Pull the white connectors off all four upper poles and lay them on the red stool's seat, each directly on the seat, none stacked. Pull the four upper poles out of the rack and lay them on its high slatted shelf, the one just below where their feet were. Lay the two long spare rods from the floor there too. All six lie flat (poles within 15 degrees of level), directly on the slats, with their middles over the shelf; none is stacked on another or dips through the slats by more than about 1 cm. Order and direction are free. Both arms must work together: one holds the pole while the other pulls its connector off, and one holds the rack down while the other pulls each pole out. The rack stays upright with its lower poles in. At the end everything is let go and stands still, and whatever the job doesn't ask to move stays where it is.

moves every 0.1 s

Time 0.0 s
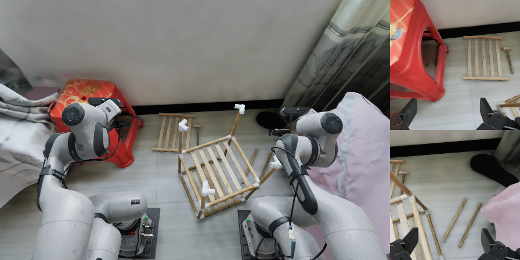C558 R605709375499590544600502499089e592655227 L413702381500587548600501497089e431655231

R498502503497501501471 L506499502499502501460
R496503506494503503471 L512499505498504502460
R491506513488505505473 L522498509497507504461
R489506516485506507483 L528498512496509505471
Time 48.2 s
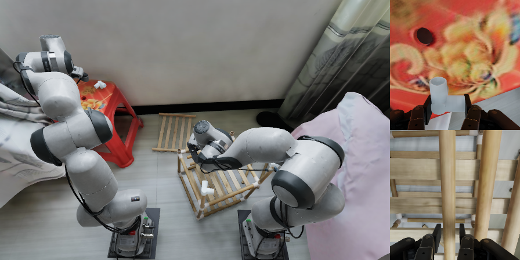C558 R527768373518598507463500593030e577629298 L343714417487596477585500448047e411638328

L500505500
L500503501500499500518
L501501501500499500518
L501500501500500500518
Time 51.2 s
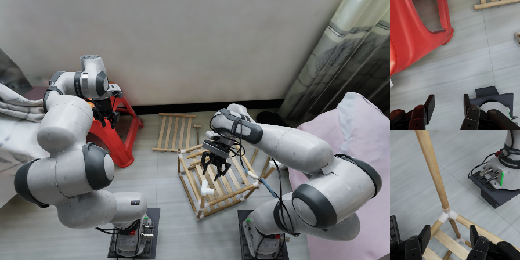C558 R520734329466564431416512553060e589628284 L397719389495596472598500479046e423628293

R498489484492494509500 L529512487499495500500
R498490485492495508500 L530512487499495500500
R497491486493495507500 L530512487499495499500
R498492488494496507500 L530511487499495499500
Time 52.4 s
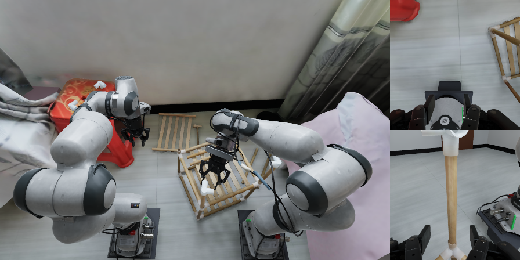C558 R518729317464541416408501540060e587628292 L434733370502593464600498501046e426628283

R500497500 L530511488498495499500
R500497500 L530511488497495499500
R500497500 L530511488498495499500
R500497500 L531511488498495500500
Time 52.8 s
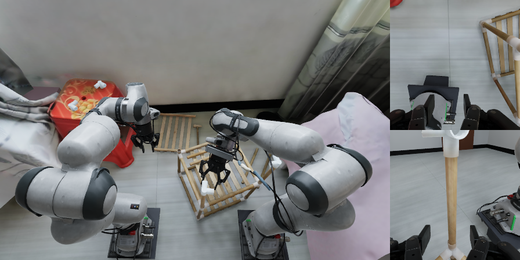C558 R518729317464541416408501540060e587628292 L447738364506592460600498509046e427628282

L530511488498494499500
L530511488497495499500
L530511488497495499500
L531512489497495500500
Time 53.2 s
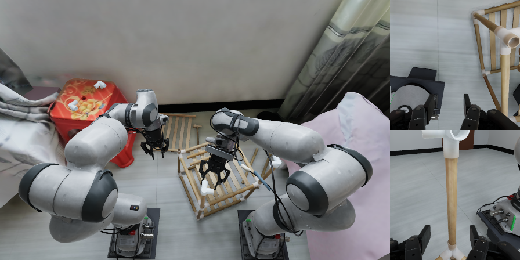C558 R518729317464541416408501539060e588628292 L459742358509590456599498516046e428628283

L531511489498495499500
L531511488498495499500
L530511488497495499500
L530511488497495499500
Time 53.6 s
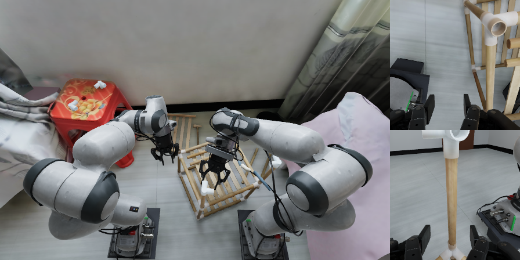C558 R518728317464541416408501539060e588628292 L472746352513587453597498524046e429628285

L530511489497495499500
L527510489498495499500
L525510490498495499500
L522509492498496499500
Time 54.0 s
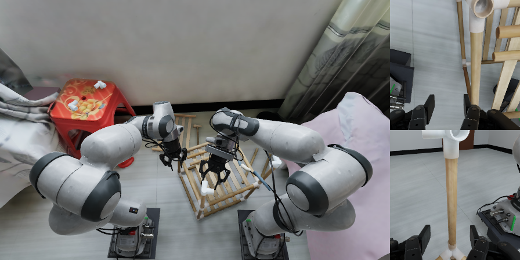C558 R518728317464541416408501539060e588628292 L483750347517585451595498530046e430628287

L521509492498497500500
L519508493498497500500
L518507494498497499500
L515507495499497499500
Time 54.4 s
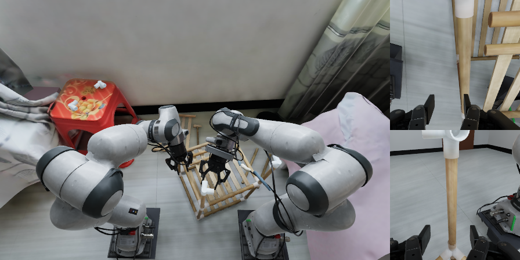C558 R518728317464541416408501539060e588628292 L490753343519584449594499534046e432628290

L514507494499497500500
L513507494499497500500
L511506496
L506504499
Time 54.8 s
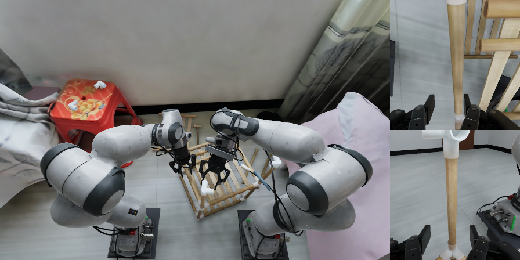C558 R518728317464541416408501539060e588628292 L494756341521583448593500537046e433628292

L505503498499498500500
L506503498
L507505497
L507504498500499499500
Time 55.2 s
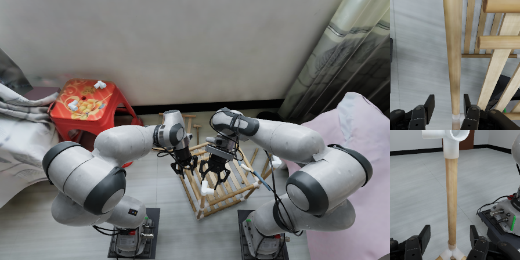C558 R518728317464541416408501539060e588628292 L496757339522582448592500538046e433628293

L506504498
L504503499499499500500
L504502499
L502501501
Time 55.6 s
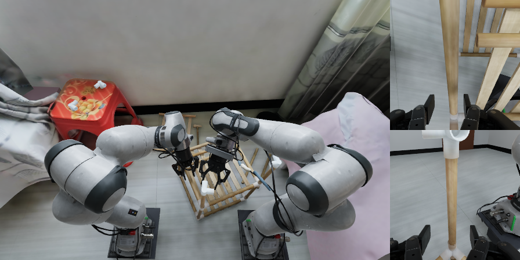C558 R518728317464541416408501539060e588628292 L498758338522582447592500539046e434628294

hold
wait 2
R499502496 L502505498
R497504491 L503509495
R494508484 L505514491
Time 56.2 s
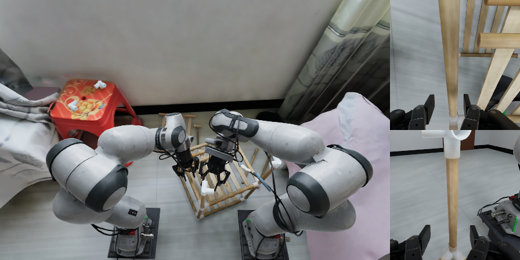C558 R518729314465541416408501539060e588628291 L498760337522582447592501539046e434628295

R491511480 L506516490
R491511479 L505516491
R491510481 L505515492
R493508484 L504511494501500499460
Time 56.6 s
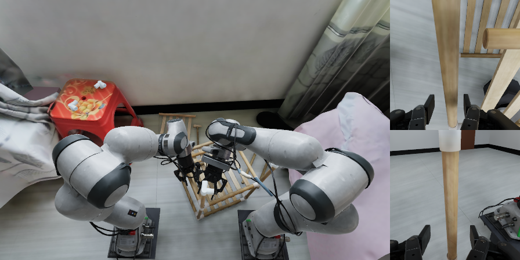C558 R514733306465541416408501539060e588628288 L500766333522582447592500539044e436628297

R494508486 L504510494501500499460
R495506489500500500460 L502505497500500500460
R495506491500500500460 L501502499500500500469
R497504495501501500460 L500500501500500500479
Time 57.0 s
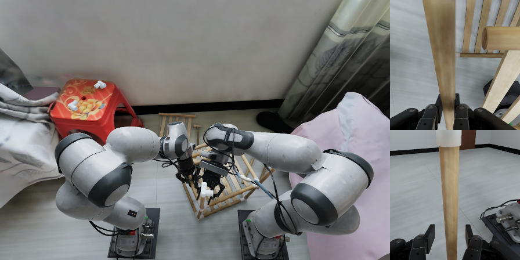C558 R512735302465541416408502539043e588628287 L501768332523582447592500539020e436629298

R499502498501501500460 L500500501500500500480
R500500500500500501462 L500500501500500500480
R499500500500500500471
R499501500499500500481 L500503501
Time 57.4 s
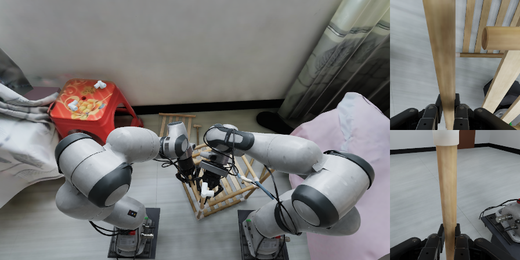C558 R512735302465541416408501539018e588628286 L501768332523582447592500539020e436629298

R500501500500500500483 L500505501
R500498500500500500483 L500506501
R500494500500500500483 L500507501
R500486500 L500507501
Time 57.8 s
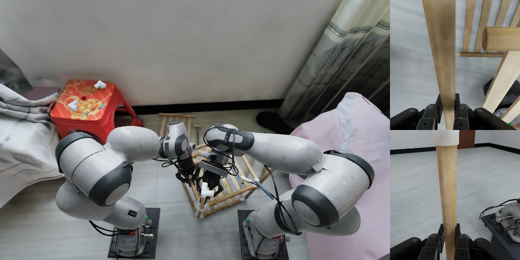C558 R512735302465542416408501539018e588628286 L501768332523581447592500539020e436629299

R500480500 L500507501
R499480499 L499507500
R498478497497500501490 L498506498
R497478498497500501490 L497505499
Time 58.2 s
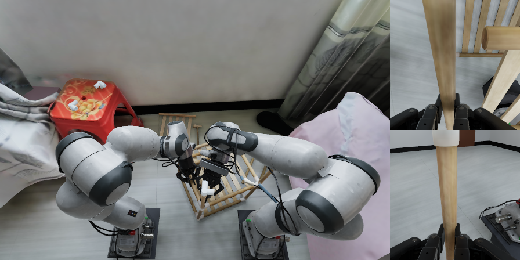C558 R513731302465543417408502539018e590628283 L501768332523581447592500539020e436629299

R498480498 L497504499
R498482498 L497503499
R499487499 L498502499
R500495501 L498502500
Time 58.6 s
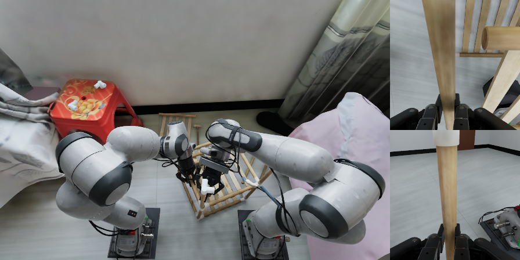C558 R512726302465541416408502539018e592628280 L501768332523581447592500539020e436629299

R500494500 L498502500
R500493501 L498502500
R500495500 L498502500
L498502500
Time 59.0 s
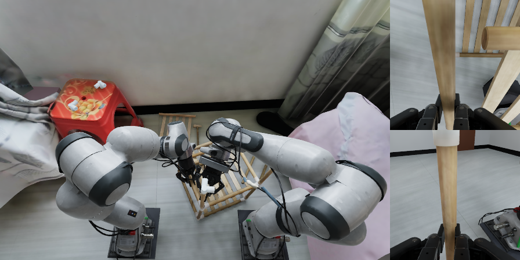C558 R512724302465541416408502539018e592628279 L501768332523581447592500539020e436629299

L498502500
L498501500
L498501500
L498501500
L498501500
L498501501
L498501501
L498501501
L498501501
L498501501
L498501501
R500499505501502498490 L498501500500500500526
R499499510503504495490 L498500500500500500526
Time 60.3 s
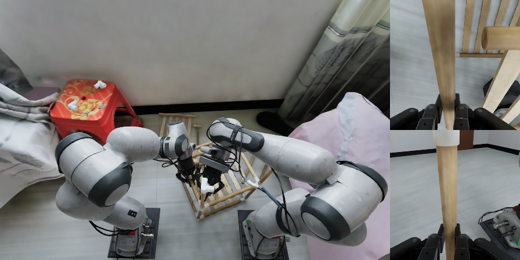C558 R512724303464543417409503541018e593628279 L501768332523582447592500539025e436629298

R499498519505507491490 L498500500500500500526
R498497524506509488490 L502498499500500500516
R498499529507510487490 L500491504499499500506
R497501529508510486490 L497485508
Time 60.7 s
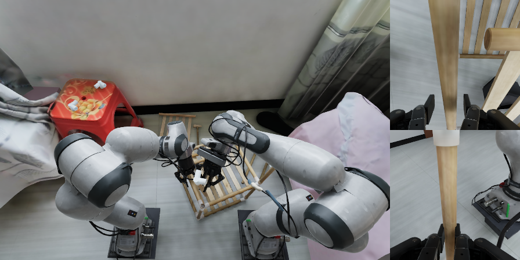C558 R512723314462556427417515554018e594629275 L500767333523582447592500540046e436628297

R497502528507509487490 L491476515498496499500
R497502526506508488490 L488473518496494498500
R499502520504506492490 L489478514497495498500
R498503522505506491490 L489481514495493498500
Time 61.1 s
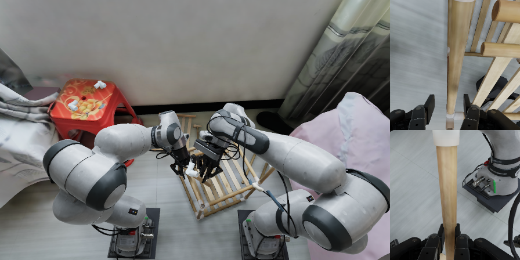C558 R511724324464568436428523565018e593629274 L496757340529579446588500548046e433628294

R498504527506509489490 L488479515493488497500
R497502521505506492490 L489482514495491497500
R498503520504506492490 L488483513495491497500
R498505528506509488490 L489481514493487497500
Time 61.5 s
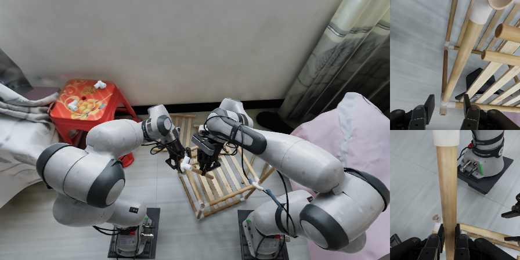C558 R511725334467577446440527575018e591629275 L492750347541573445579502562046e431628294

R497502521504506492490 L488485513494490497500
R497502519504505492490 L487484512495491497540
R500505527506509489490 L491482514493488497540
R497502521505506492490 L489485513495491496540
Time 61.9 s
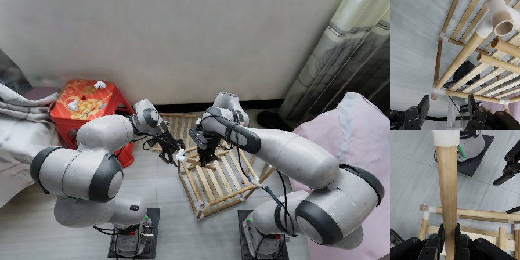C558 R511726343473585455453529583018e589628277 L486743353553566447567505574064e429628294

R497502518504506493490 L487485512495492497529
R499504527506509489490 L490483515493488497520
R497503521505505492490 L489485513495491497510
R496503519503505492490 L486486512495491497500
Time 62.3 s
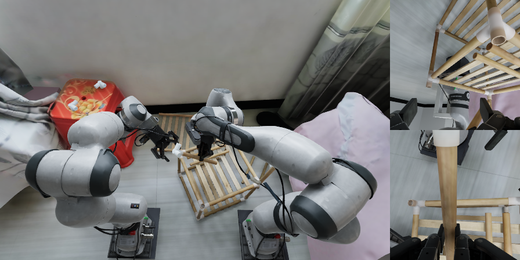C558 R510727351480591463465529589018e586628281 L481737359563560450556509582089e427628295

R500504527506510490490 L490483516493488497500
R497502520505506493490 L488485514495491496500
R496502515504505494490 L487486512495492496500
R500503522505507491490 L489483516493488496500
